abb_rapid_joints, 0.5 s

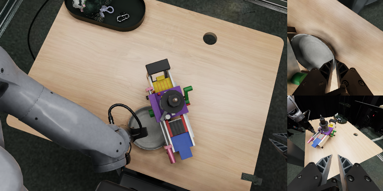R joints -16 1 -29 -104 48 -13 34, 302 -250 202, 31 70 -64, 92 -40 1, 14. L joints 36 -49 36 -111 46 43 -41, 230 119 22, 36 -7 -93, -47 85 -24, 6. Camera 93 23 937, 27 9 -96, 33 -95 0
T_ROB_R: MoveAbsJ [-15.6,0.8,-29.5,-103.6,47.9,-12.6,33.6], vmax, fine, tool0;
T_ROB_R: g_MoveTo 14.2;
T_ROB_L: MoveAbsJ [36.3,-48.9,36.1,-110.7,45.8,43.1,-40.6], vmax, fine, tool0;
T_ROB_L: g_MoveTo 5.7;

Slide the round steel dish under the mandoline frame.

T_ROB_L: MoveAbsJ [42.4,-52.0,28.3,-108.5,46.0,48.2,-45.5], vmax, fine, tool0;
T_ROB_L: g_MoveTo 18.9;
